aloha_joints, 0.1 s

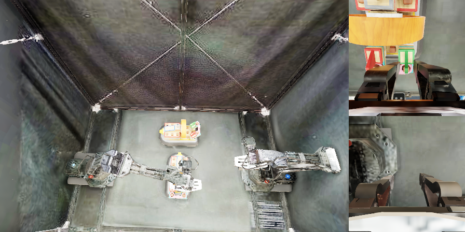R joints -2 -45 45 0 89 89, 1 -334 199, -1 0 -100, 0 100 0, 45. L joints -10 31 -27 -1 85 -102, -104 -28 141, -1 0 -100, 0 -100 0, 21. Camera -219 19 1228, 44 2 -90, 3 -100 0
[-0.179, 0.545, -0.464, -0.013, 1.475, -1.773, 0.40, -0.027, -0.790, 0.782, 0.002, 1.556, 1.548, 0.84]

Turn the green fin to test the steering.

[-0.181, 0.553, -0.443, -0.012, 1.454, -1.774, 0.42, -0.027, -0.790, 0.782, 0.002, 1.556, 1.548, 0.85]
